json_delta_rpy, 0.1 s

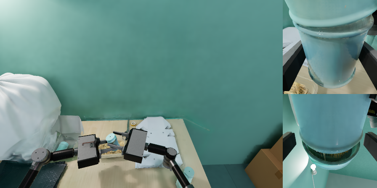R 570 148 217, 18 97 14, -98 18 0, 66. L 568 153 173, 35 -92 -16, -93 -36 10, 47. Base. Camera 138 1 770, 83 1 -55, 0 -100 -1

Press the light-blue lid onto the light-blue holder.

{"right": {"grip": 0.78}, "left": {"grip": 0.02}}
